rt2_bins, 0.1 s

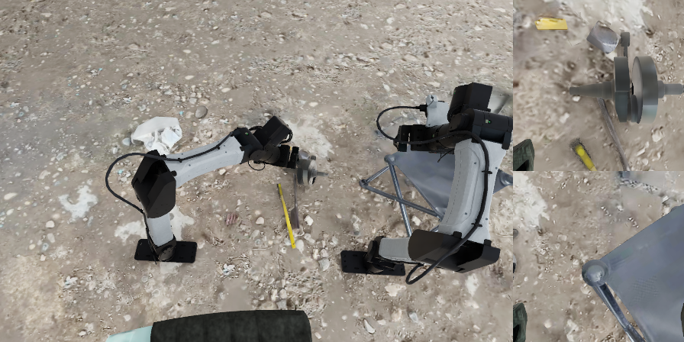R 273 -386 310, 47 1 -88, 0 -100 -1, 98. L 293 -32 160, 35 -44 -83, -29 -89 35, 98. Camera -180 25 936, 48 3 -88, 6 -100 0

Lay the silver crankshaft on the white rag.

0 128 128 128 128 128 128 0 128 124 124 128 128 128 0
